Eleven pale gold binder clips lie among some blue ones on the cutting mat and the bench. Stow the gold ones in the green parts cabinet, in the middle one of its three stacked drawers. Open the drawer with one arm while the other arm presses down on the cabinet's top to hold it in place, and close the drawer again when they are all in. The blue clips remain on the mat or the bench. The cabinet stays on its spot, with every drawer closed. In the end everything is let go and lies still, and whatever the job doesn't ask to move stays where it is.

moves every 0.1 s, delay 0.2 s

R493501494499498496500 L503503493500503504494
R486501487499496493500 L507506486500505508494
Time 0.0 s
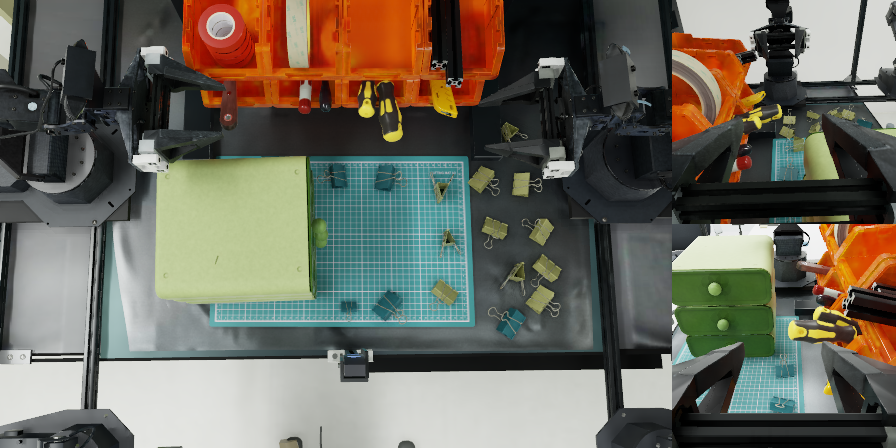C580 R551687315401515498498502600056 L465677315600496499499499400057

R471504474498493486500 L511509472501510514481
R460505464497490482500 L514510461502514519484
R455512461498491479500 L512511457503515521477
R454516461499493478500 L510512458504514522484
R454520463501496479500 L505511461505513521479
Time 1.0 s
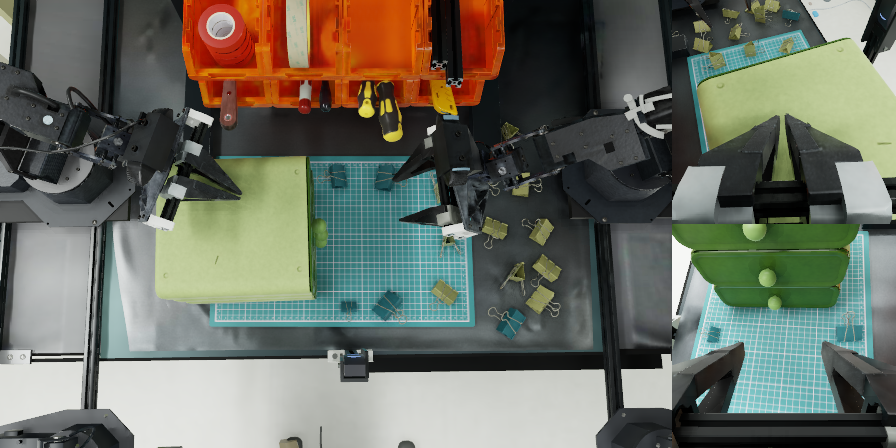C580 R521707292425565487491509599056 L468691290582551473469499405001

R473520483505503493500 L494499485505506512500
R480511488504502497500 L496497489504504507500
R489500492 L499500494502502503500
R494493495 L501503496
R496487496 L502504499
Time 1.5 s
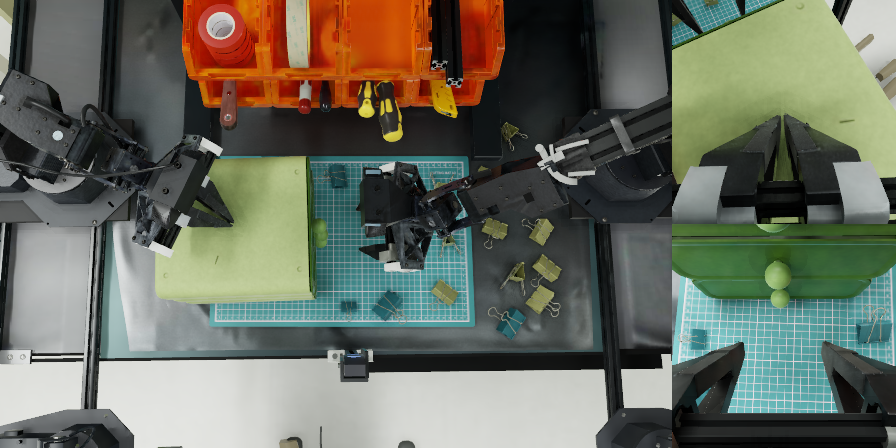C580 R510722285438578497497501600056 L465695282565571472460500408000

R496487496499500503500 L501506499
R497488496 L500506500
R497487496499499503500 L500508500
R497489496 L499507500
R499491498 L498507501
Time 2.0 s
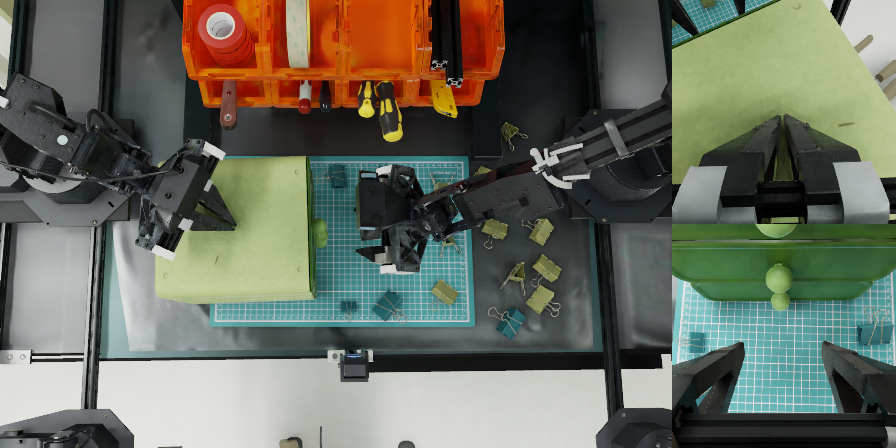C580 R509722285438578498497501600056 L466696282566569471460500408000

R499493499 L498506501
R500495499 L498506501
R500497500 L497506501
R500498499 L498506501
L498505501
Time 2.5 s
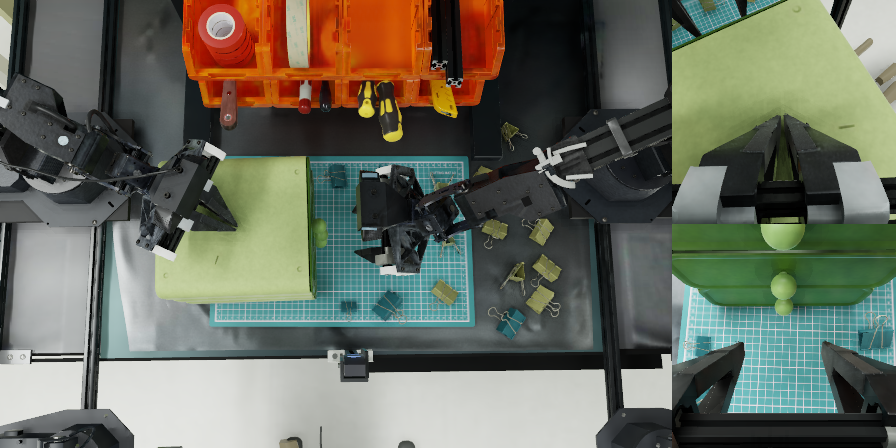C580 R509720284437577497497501600056 L466696281566569471460500408000

L498505501
L498505501
L498505501
L498506501
L498505501
L498506501
L498505501
R488505501500500500493 L498507500
R475511501500500500493 L498508501
R465516502500501500489 L498509501
R462519504500502499492 L497510501
R469516505500502499489 L497510501
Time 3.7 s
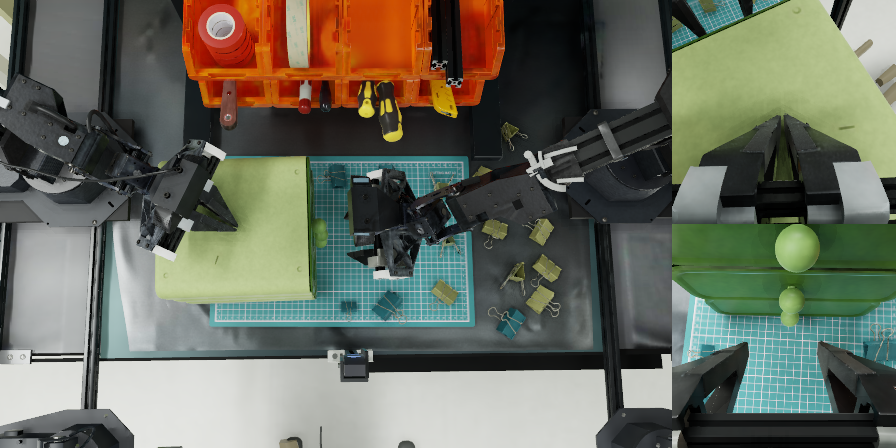C580 R504720283436577496495501600049 L467696281567568470460500408000

R476513505500502499493 L497510502
R486508504500502500470 L496510501
R492505505500502500473 L497510501
R496504505500501500485 L497510501
R497504504499501499490 L497510502501500503500
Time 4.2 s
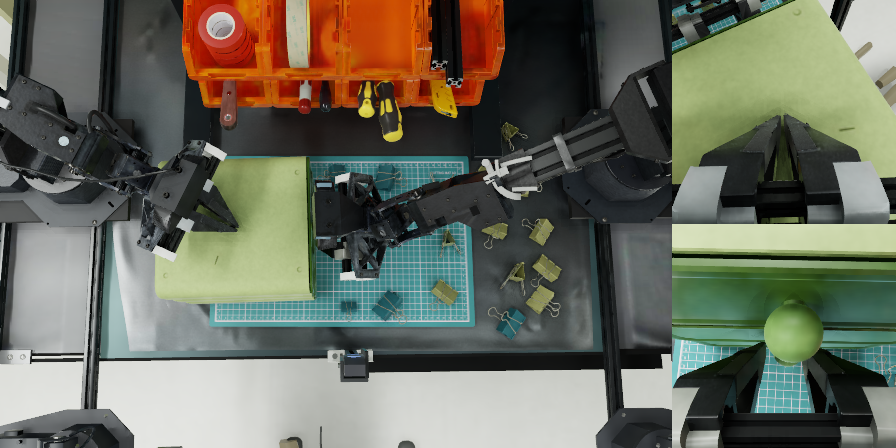C580 R494725283436577497495500600023 L467696281568567470460500409000

R498504503499501499490 L497509501
R497504503499501500490 L496510502501500503500
R505504502 L496509501501500503500
R513503500 L497510501502500503500
R529505501 L496509501501500503500
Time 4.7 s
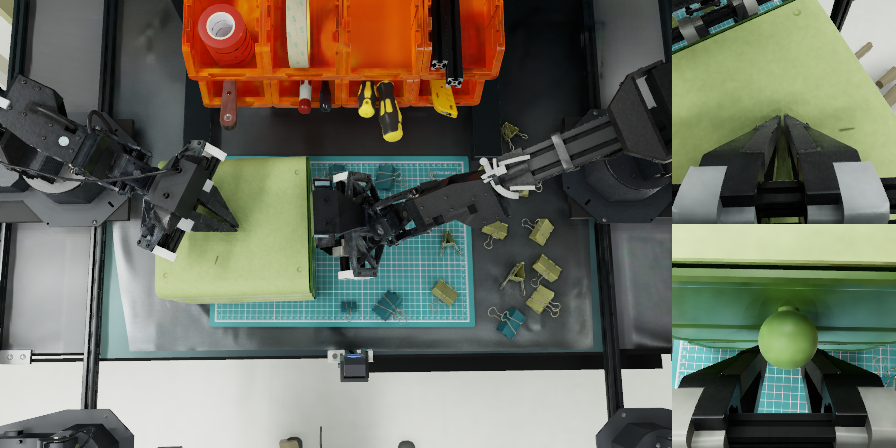C580 R494725283436577496495501600021 L467696281568567470460500409000

R544506503 L497510502501500503500
R557505505 L496510502501500503500
R565507505 L497510502501500503500
R566507505 L497510502502500503500
R564508506 L496510501502500503500
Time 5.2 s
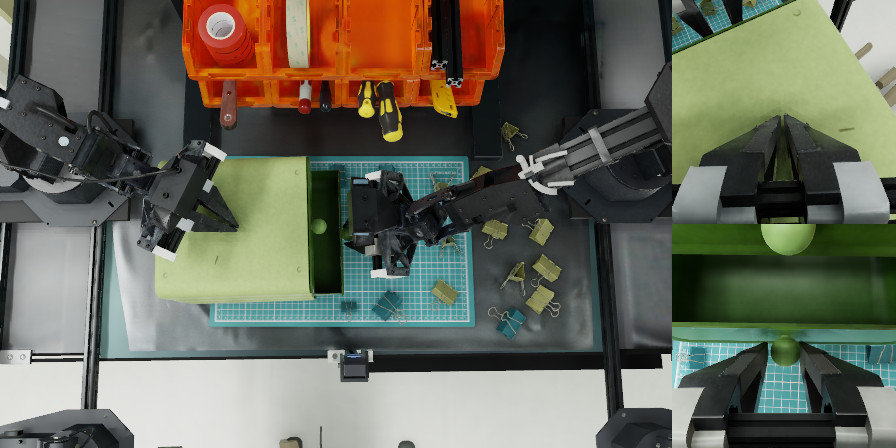C580 R508725284435575496496501600021 L467696281568567470460500409000

R555508506 L496509502501500503500
R547508506 L497510502501500503500
R534508505502501497490 L497510502501500503500
R524507504502501497490 L496511502501500504500
R515507504501501498514 L496510501502500503500
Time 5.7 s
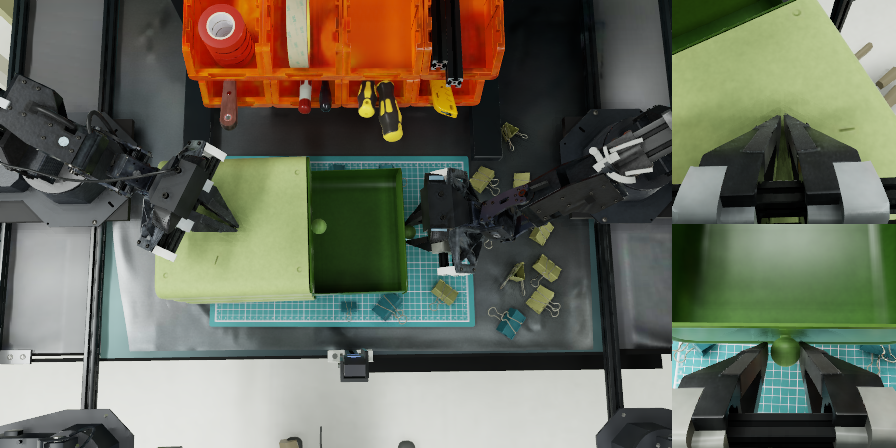C580 R529725284434575496496502600021 L467696281568567470460500409000

R510508504501501498513 L496510502502500503500
R507507503502500498509 L496510502502500503500
R505505502 L497510502501500503500
R505505501 L496510502501500503500
R505505501 L496510502501500503500
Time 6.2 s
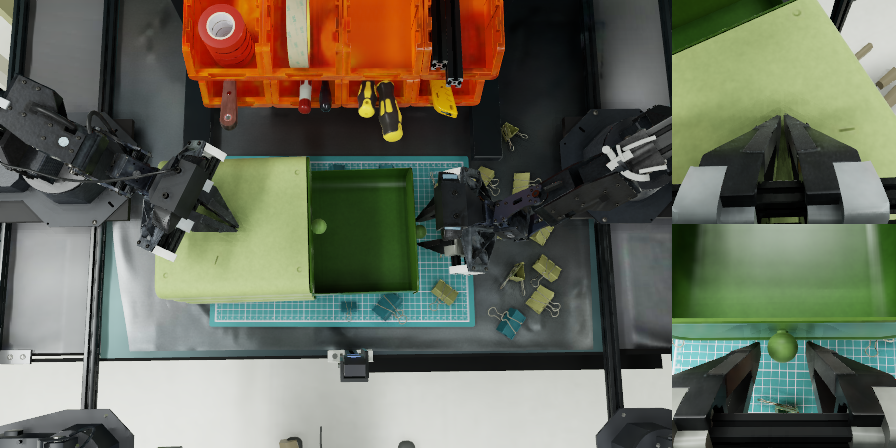C580 R533725285435576497497502600032 L467696281568567470460500409000

R515502502 L497510502502500504500
R526500503 L496510502502500503500
R534493500498513497500 L496510501502500503500
R537487499496527495500 L496510501501500504500
R535488490494537493500 L496510502501500504500
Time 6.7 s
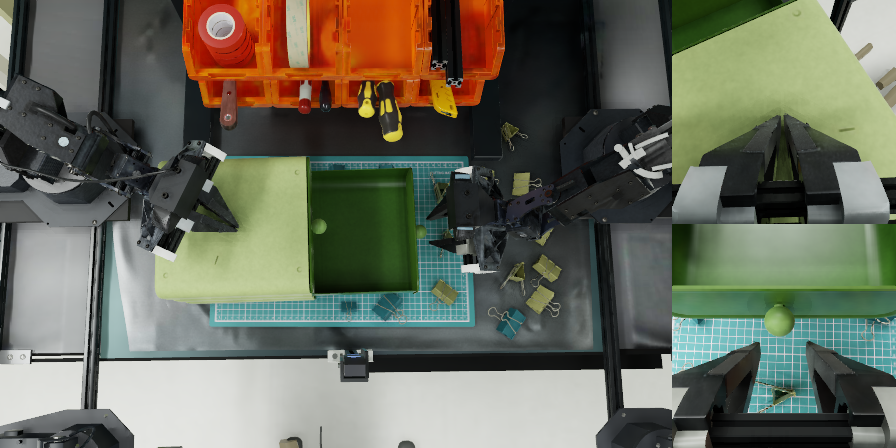C580 R539725286436577498500502600032 L467696281568567470460500409000

R528489481493542493500 L496510502501500504500
R522503478492545494508 L496510502501500503500
R520516480491546495508 L496510502502500503500
R509529494491546497505 L496510502502500504500
R498536505491546498500 L496510502502500504500
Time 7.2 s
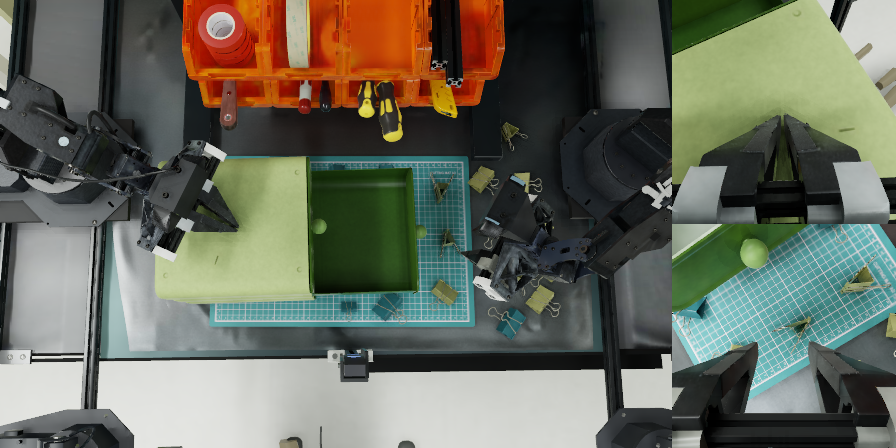C580 R553723280451584523558512581038 L467696281568567470460500408000

R490537514492539500500 L496510502501500503500
R486534518494533501500 L496510501502500503500
R488525513497519500500 L496510502502500504500
R491517509499508500500 L496510502502500504500
R494508504 L496511502501500504500
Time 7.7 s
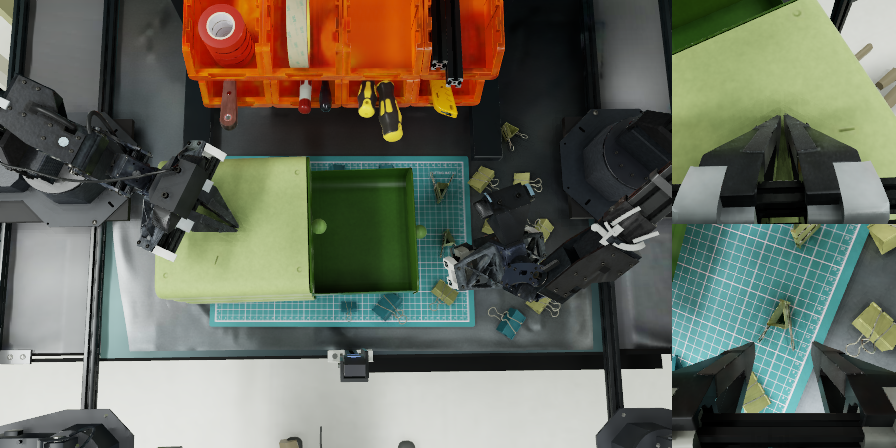C580 R552738282469588535593519532041 L467696281568567470460500408000

R496504503 L496510502501500504500
R498502504 L496510502502500504500
R498502505 L496510502502500503500
R498501504 L496510501501500504500
R498501505 L496510502502500503500
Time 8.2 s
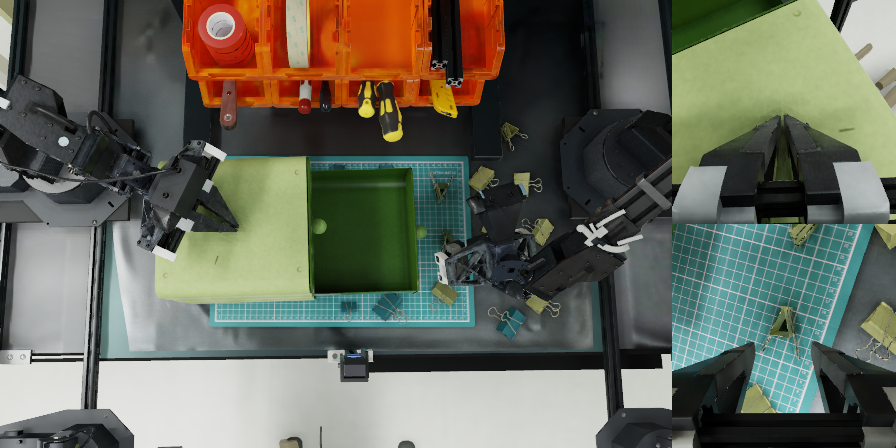C580 R551741282470589535594520529041 L467696281568567470460500408000

R498501503 L496510502501500504500
R499501503 L496510501501500504500
L496510501502500504500
L496510501502500504500
L496510502502500504500
L497510502501500503500
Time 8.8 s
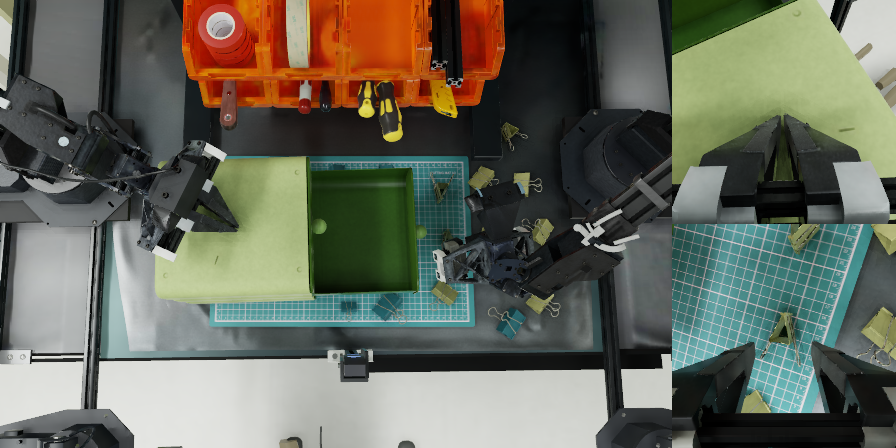C580 R550741283471589536594520528041 L467696281568567470460500409000

L496510502501500504500
L496510502502500504500
R495509503500501499495 L496510502502500503500
R491519507500503500495 L496510502502500503500
R491515505500502500468 L496510502502500504500
R495507502500501500470 L497509502501500503500
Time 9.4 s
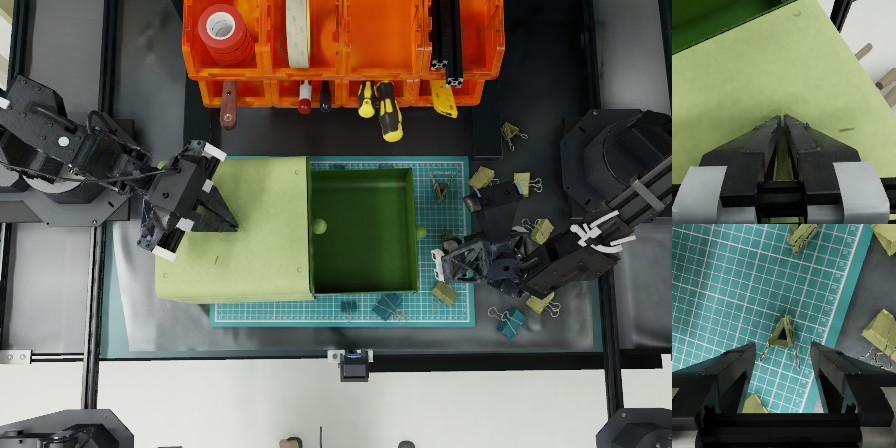C580 R550743284472589537594519527038 L467696281568567470460500409000

R498501499499500500484 L496510502501500504500
R501502499499500500489 L496510502502500504500
R501502500499500500489 L496510502502500503500
R501502499500499500489 L496510502502500504500
R503488496500496499490 L496510502502500504500
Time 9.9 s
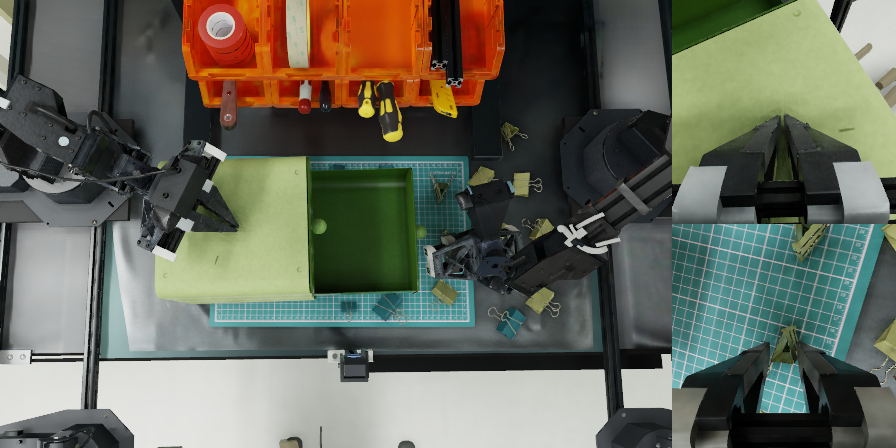C580 R548745285472588537595520525018 L467696281568567470460500409000

R506474492500494498490 L496510502501500504500
R506449492500482496490 L496510502501500504500
R503431491501471495490 L496510502501500504500
R493423499501467496490 L496510502502500503500
R486422506501467496490 L496510502502500503500
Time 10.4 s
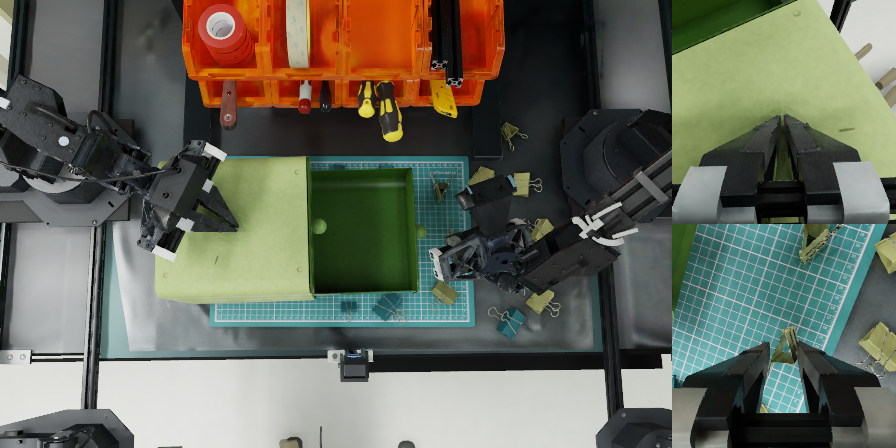C580 R549735285471589534591514539018 L467696281568567470459500409000

R470428513502468496490 L496510502502500504500
R458433515503468497490 L496510502501500504500
R443453513504468498490 L496510501501500503500
R433468511504468498490 L496510502502500503500
R427492508504468499490 L496511502502500504500
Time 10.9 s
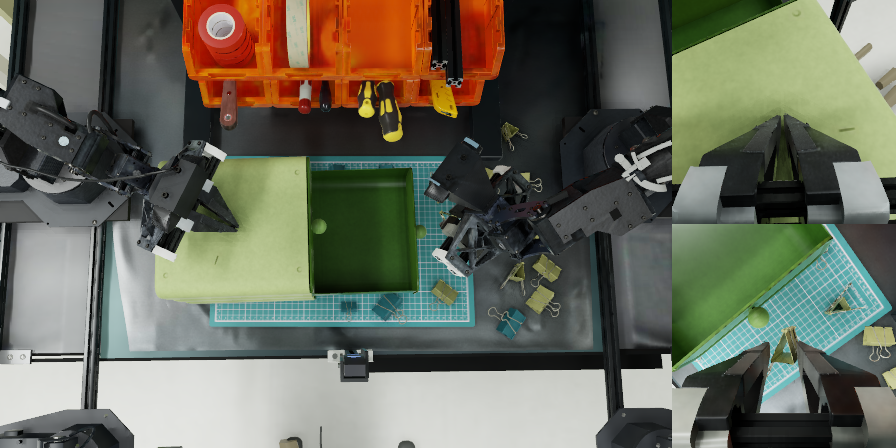C580 R539707288465591521556502583018 L467696281568567470459500409000

R425507507504468500490 L496510501502500504500
R429519507504467501490 L496510502502500504500
R433525508505467502490 L496510502501500504500
R448527507503472503490 L496510502501500504500
R461528505502478504490 L496510502502500504500
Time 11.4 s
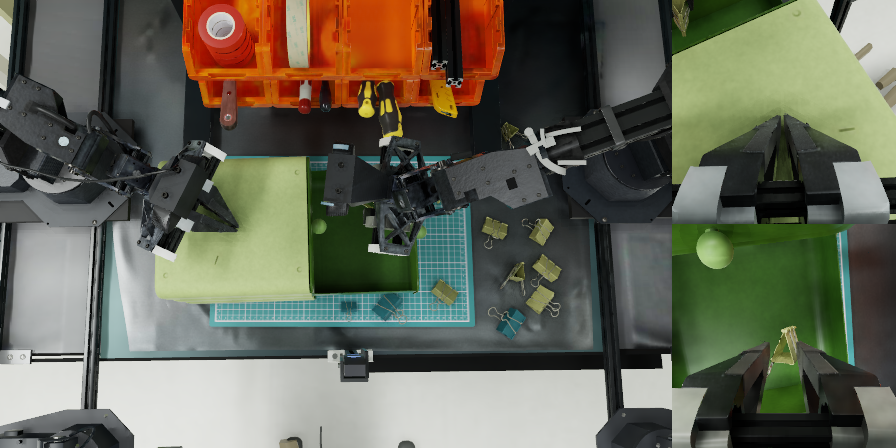C580 R509709293462592510506491599018 L467696281568567470459500409000

R475520501500488504490 L496510502502500503500
R483514499499495504490 L496510501502500503500
R490503497499498504514 L497510502502500504500
R494496497499499503511 L496510502501500504500
R496493498499499503507 L496510502501500503500
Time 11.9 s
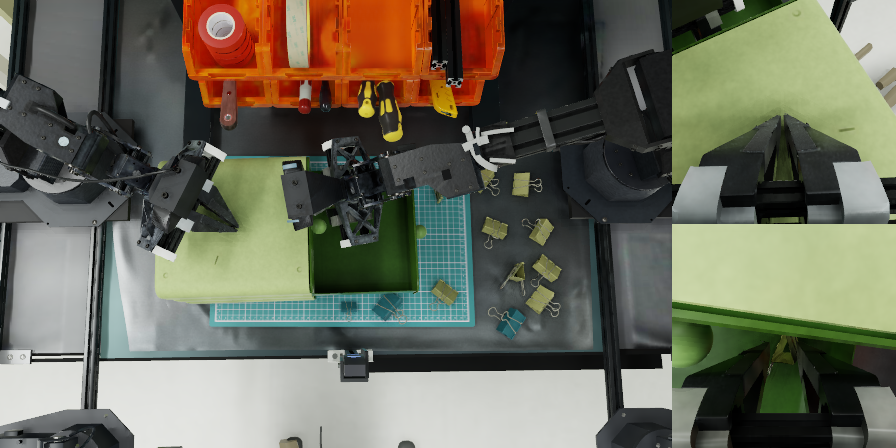C580 R497723296460592504482488598019 L467696281568567470460500409000

R497492498 L496510502502500504500
R497493498 L496510502502500504500
R497493498 L496510502502500504500
R506481494499498502500 L496510502501500504500
R516470489500496502500 L496510501501500504500
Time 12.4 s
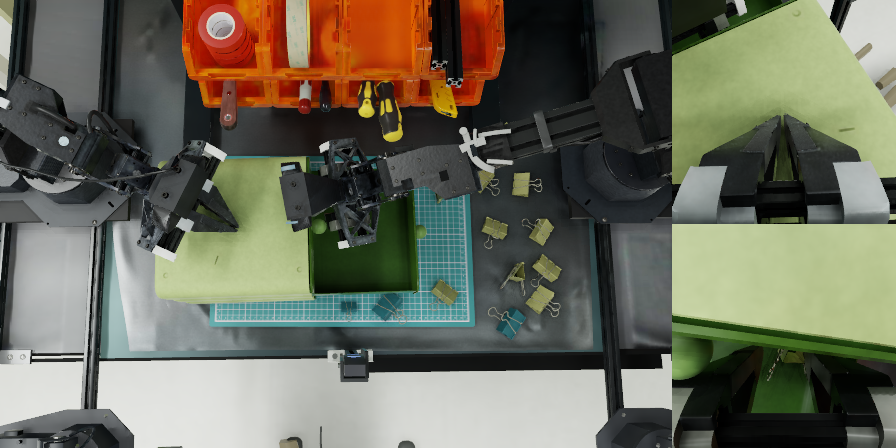C580 R496723296459591504481488597029 L467696281568567470459500409000

R537460480501491502500 L497510502502500503500
R555457470502486503500 L496510501502500503500
R567462464502483503500 L496510502502500504500
R572469464502483503500 L496510502501500504500
R573488466503483502505 L497510502501500503500
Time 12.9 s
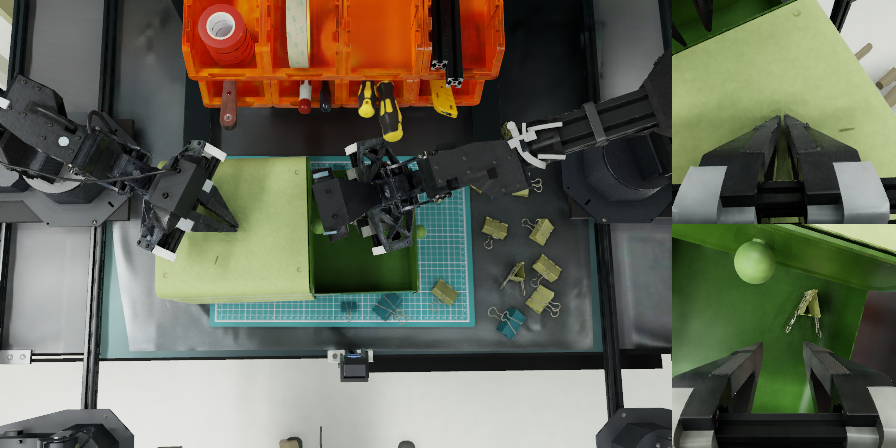C580 R509711290457590500472486595029 L467696281568567470459500409000

R573504465503483502505 L496510502502500503500
R565528463503484502506 L496509502502500503500
R556545462503484502500 L496509501501500503500
R542556461502484502500 L496510502501500504500
R533562461502484502500 L497509502501500503500
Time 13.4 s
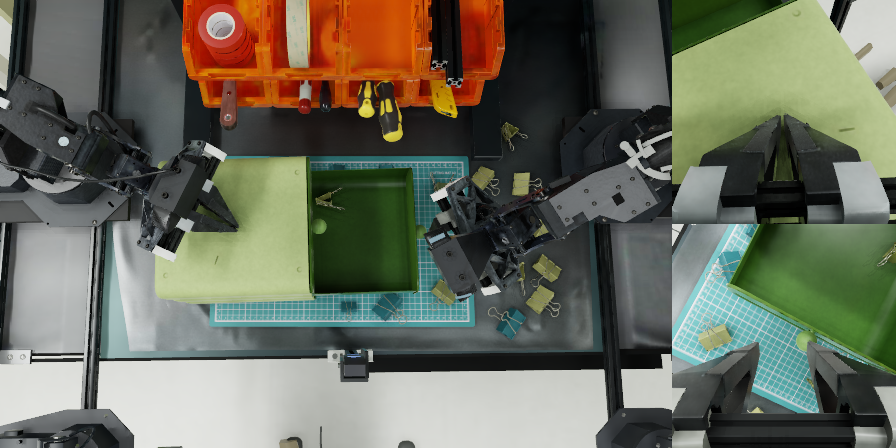C580 R539711275455589493450481585035 L467696281568567470459500409000

R518561467503485502500 L496510502502500503500
R508557473503485501500 L496510502502500503500
R498544485502490501500 L496510501502500504500
R494535494501496500500 L497509502501500503500
R496521499 L496510502501500503500
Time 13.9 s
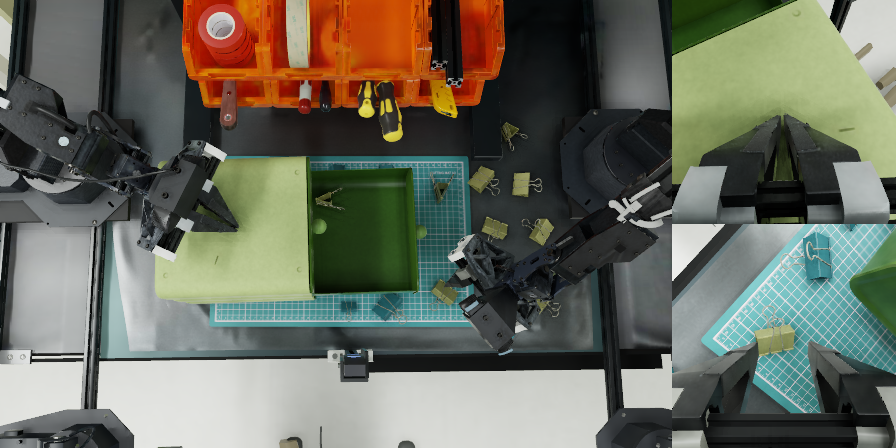C580 R548734260453587486434476572036 L467696281568567470459500409000

R499512502 L496510502501500504500
R501507503 L496511502502500504500
R502506502 L496510502502500504500
R502506502 L496510502502500503500
R502505502 L496510502502500504500
